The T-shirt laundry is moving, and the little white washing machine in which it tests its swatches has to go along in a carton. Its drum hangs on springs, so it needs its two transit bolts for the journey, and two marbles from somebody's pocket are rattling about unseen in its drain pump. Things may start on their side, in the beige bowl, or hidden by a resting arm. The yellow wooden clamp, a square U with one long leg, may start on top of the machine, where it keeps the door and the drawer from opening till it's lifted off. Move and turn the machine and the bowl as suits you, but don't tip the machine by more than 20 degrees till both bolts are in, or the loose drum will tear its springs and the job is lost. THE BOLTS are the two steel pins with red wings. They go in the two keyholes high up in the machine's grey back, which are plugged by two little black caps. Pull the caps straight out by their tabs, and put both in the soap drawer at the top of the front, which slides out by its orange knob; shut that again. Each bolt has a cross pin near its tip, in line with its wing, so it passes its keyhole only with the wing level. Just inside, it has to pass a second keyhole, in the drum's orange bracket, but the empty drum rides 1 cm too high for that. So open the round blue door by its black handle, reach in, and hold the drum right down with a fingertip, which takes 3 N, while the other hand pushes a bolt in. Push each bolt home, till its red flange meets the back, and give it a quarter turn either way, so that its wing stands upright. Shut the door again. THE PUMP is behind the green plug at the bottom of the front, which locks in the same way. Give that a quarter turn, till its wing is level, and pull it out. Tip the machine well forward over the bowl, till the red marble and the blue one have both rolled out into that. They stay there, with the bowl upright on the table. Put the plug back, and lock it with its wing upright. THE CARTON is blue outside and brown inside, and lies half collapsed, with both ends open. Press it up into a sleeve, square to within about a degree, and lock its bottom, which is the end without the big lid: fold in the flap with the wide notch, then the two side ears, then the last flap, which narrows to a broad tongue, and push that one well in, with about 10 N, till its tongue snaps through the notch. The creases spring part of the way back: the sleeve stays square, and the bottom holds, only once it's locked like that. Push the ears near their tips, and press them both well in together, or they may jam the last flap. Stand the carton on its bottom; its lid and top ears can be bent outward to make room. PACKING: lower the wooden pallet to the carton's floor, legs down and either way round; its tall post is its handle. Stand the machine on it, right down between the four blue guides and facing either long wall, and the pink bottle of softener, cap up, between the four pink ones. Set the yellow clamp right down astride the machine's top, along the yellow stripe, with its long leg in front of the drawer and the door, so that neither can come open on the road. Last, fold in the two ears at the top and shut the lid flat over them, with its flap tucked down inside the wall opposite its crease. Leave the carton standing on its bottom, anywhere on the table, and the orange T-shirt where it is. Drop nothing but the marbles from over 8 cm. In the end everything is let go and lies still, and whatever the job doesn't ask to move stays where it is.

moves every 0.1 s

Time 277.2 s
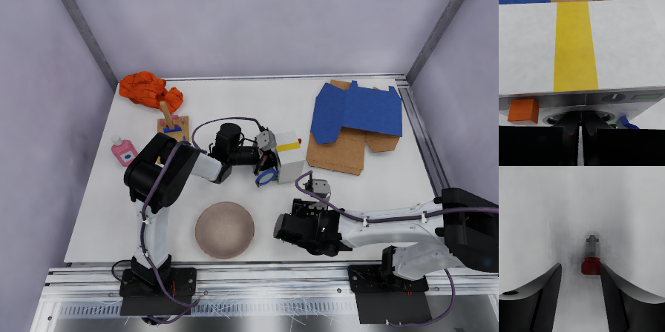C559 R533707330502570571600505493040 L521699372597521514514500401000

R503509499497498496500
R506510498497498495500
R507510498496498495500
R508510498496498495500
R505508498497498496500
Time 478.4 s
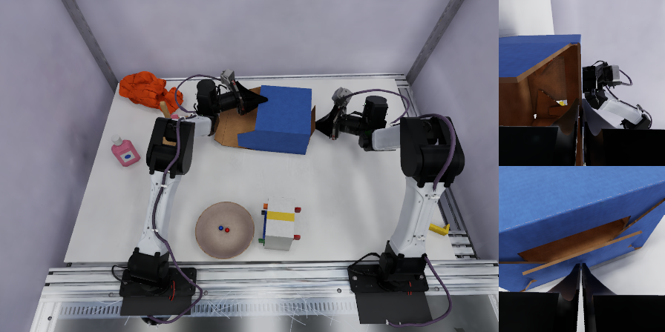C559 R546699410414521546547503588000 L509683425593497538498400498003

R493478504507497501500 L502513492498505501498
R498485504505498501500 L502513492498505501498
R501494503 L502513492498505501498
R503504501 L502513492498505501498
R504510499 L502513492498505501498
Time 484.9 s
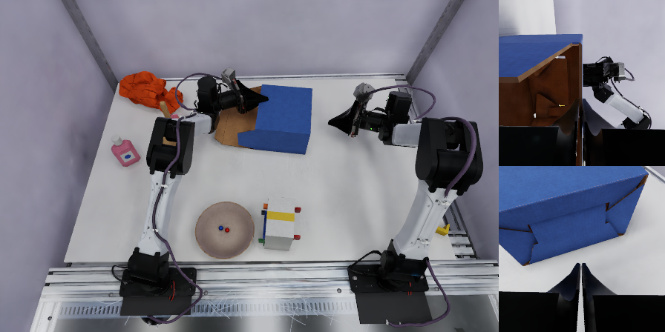C559 R560692408412520544546503589000 L509683426593500536500400500003

R505476502505499499500 L485466493493506501498
R501479504506498499500 L483454486498506504498
R501482504505499500500 L480441480504506507498
R500482505505499500500 L487430475510506508498
R501483505505499500500 L494434477511507504498
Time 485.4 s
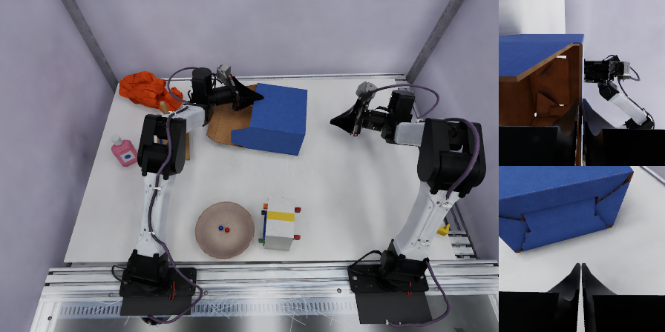C559 R561691407412519544545502589000 L505679424593510536510401502003

R501483505505499500500 L503429476514507503498
R501486504504499500500 L509424474517507502498
R501493501 L508428477515506500498
L506427481515506497498
R501504500 L505431483513505495498
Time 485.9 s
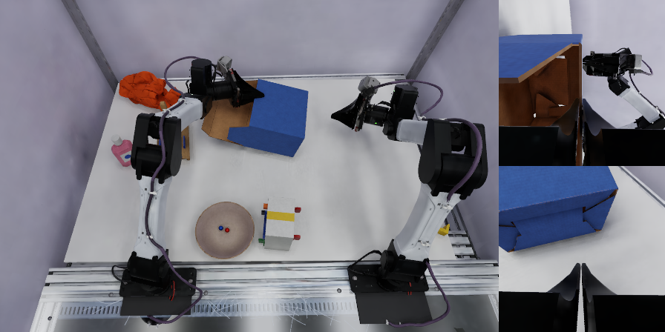C559 R560686409412517543544498590000 L506674420592516535519402495003

R501504500 L510428478515506497498
R501504500 L510431479514506496498
R501504500 L509428480514506495498
R500504500 L507428483514506493498
R500504500 L510423478516506495498
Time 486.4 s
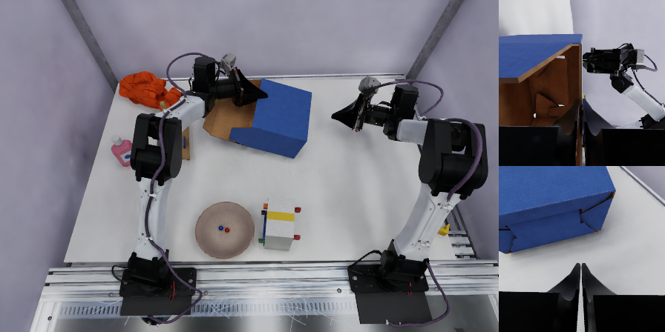C559 R561686408412517543544498590000 L508672418592517534522403491003

R500503500 L509427480514505495498
R500503500 L507427481514505495498
R500503500 L506429482513506493498
R500503500 L510424478515506495498
R500503500 L508427479514506494498
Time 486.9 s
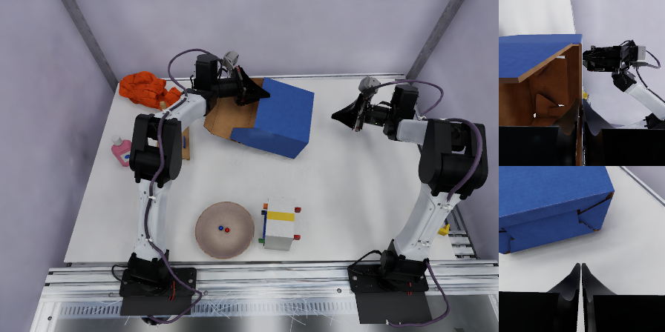C559 R561686408412517543544498590000 L510670416592520534525404487003

R500503500 L508427480514506494498
R500503500 L506426482514506492498
R500503500 L503430486513505492498
R500503500 L511429476517506497498
R500503500 L511429476517506497498
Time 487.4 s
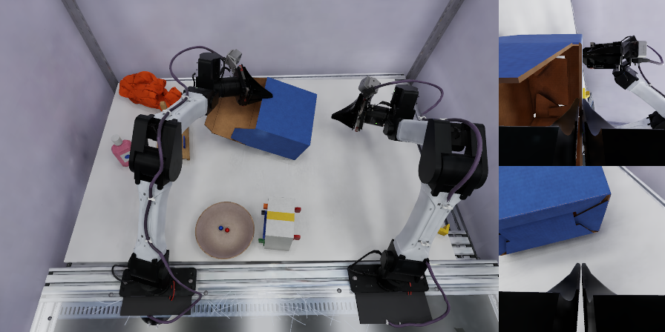C559 R561686408412517543544498590000 L512667414592521532527405483003

R500503500 L510431478516506497498
R500503500 L516434473519506501498
R500503500 L511445478516505501498
R500502500 L516449470519506505498
L521446463522508508498
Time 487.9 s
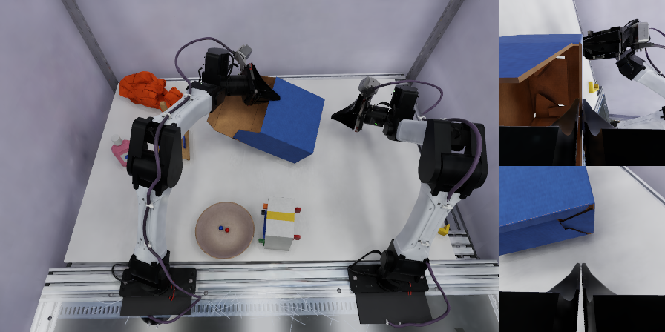C559 R561686408412517543544498590000 L518663407592526529534410472003

L523445457526510511498
L523446454527512512498
L518449454527513513498
L513456457526513513498
L508462458525513513498
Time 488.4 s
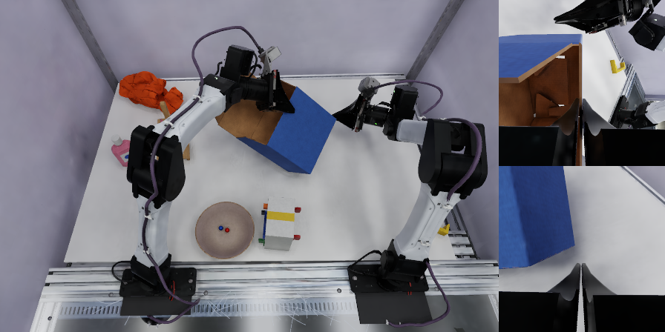C559 R561686408412517543544499590000 L527659391589541522546428447003

L505468458523514514498
L502474458522515514498
L500480458520515515498
L497483459519516515498
L494486459518516516498
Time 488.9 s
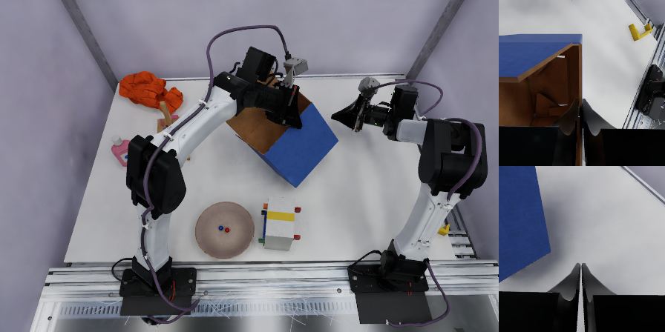C559 R561686408412517543544499590000 L531658376582555514545453424003

L491488461517516516498
L489489461516516515498
L488489462515517515498
L487488464515517514498
L488486466514518512498
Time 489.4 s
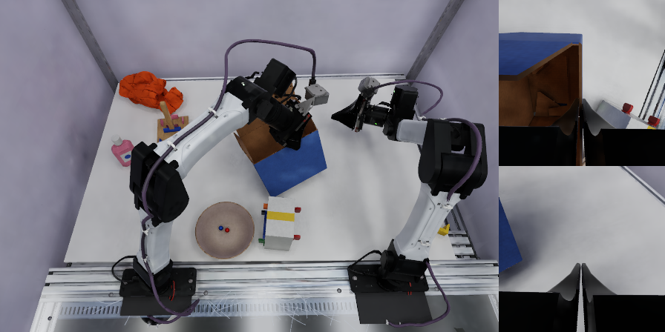C559 R561686408412518543544498590000 L529665362569573505533475409003

L490483467514519511498
L491481468514519509498
L493479470515520507498
R497489490502498498500 L497480475514519505498
R495477481504495496500 L498481479512518503498
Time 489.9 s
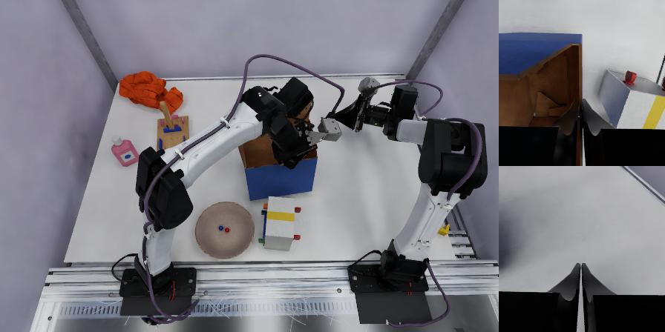C559 R561687408412518543544499590000 L526670350552585498511491401003

R493469475505494495500 L499481484510514501498
R492457470507492495500 L502482488508511499498
R490453467508490495500 L505483490506508498498
R490458466507490495500 L507484490505506497498
R488458465506488496518 L507484492503503495498
